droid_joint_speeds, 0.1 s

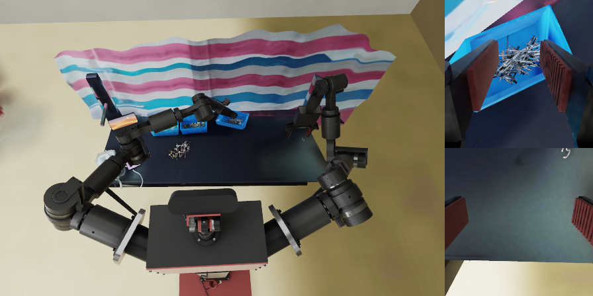R joints -69 60 125 -111 45 143 16, 439 -434 143, -1 0 -100, 1 -100 0, 86. L joints 9 97 -34 -45 -53 60 -31, 605 -128 108, 35 -43 -83, -67 -74 10, 37. Camera -195 -32 1288, 45 -3 -89, -4 -100 1

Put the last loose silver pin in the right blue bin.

[0.00, 0.00, 0.00, 0.00, 0.00, 0.00, 0.00, 0.00, 0.02, -0.19, -0.03, -0.43, 0.03, 0.24, -0.19, 0.55]
